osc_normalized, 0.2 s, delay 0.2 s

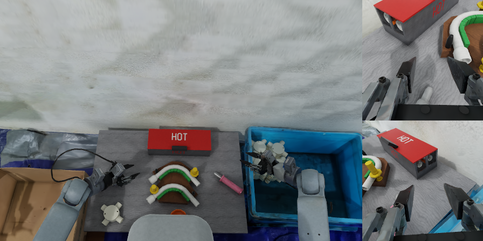R 508 -316 311, 53 69 -49, 78 -63 -4, 46. L 463 170 256, 51 -65 -57, -78 -62 0, 46. Camera -16 -6 1555, 49 -2 -87, 0 -100 2

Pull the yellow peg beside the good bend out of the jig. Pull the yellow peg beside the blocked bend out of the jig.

[-0.097, 0.295, -0.081, -0.037, -0.001, 0.306, 0.12, -0.149, -0.070, 0.061, -0.011, 0.003, -0.381, 0.10]
